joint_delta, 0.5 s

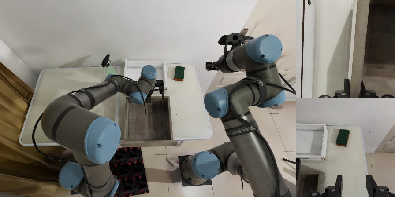R joints -74 -54 -110 -77 84 16, 373 -358 440, 51 1 -86, -2 -100 -3, 39. L joints -117 -109 -109 -49 93 61, 441 -63 70, 5 1 -100, -100 -3 -5, 14. Camera -84 -40 1028, 48 -2 -88, -6 -100 -1

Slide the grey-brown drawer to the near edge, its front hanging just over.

R500500500500500500499 L470473541486501469486
